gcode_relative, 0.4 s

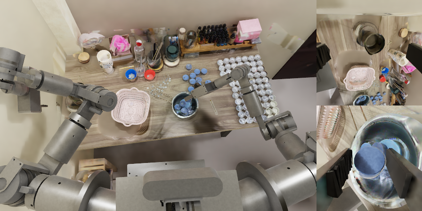R 471 -140 93, -4 67 -74, 43 -65 -62, 39. L 407 509 389, 32 2 -95, 95 0 32, 96. Camera -48 44 1343, 36 -1 -93, -6 -100 -1

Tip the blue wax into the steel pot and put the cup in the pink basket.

T1 G91 G1 X-10.8 Y-0.4 Z-4.2 A-5.4 B18.8 C-23.1 S37.2
T2 G91 G1 X0.0 Y0.0 Z0.0 A0.0 B0.0 C0.0 S95.2
